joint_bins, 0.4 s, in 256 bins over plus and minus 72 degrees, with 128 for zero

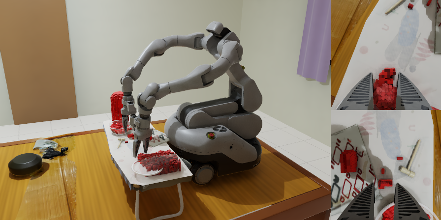R joints 42 -14 -138 -58 61 -18 45, 580 -93 43, 1 17 -99, 100 0 1, 55. L joints -20 39 88 -65 -23 45 -55, 600 247 50, 8 -15 -99, -89 -45 0, 68. Camera 958 1697 854, -31 -89 -34, -94 33 0

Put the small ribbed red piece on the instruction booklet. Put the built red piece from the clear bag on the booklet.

124 130 128 133 128 129 128 116 131 125 128 134 128 125 130 143
